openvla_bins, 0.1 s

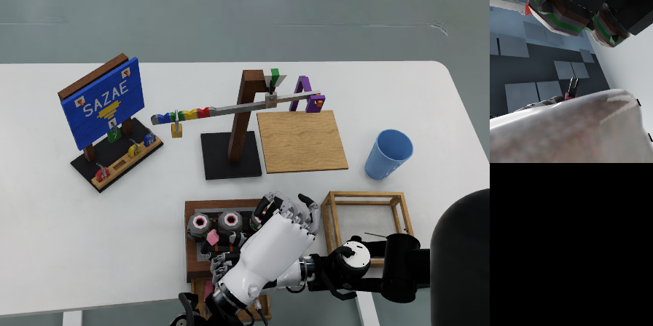R -52 117 753, -60 -77 -21, -80 57 20, 13, tips -45 126 182, -48 163 201, -49 123 148, -68 130 137, -88 137 128. L 72 61 726, 30 -54 78, 75 -36 -55, 28, tips 36 111 189, 39 176 200, 43 125 148, 65 130 140, 85 134 133. Camera 850, 13 -50 -86

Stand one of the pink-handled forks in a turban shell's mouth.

125 120 136 100 133 142 0 128 128 128 128 128 128 128 128 128 128 128 128 128 128 128 128 128 128 128 128 128 71 128 128 128 128 128 128 128 128 128 128 128 128 128 128 128
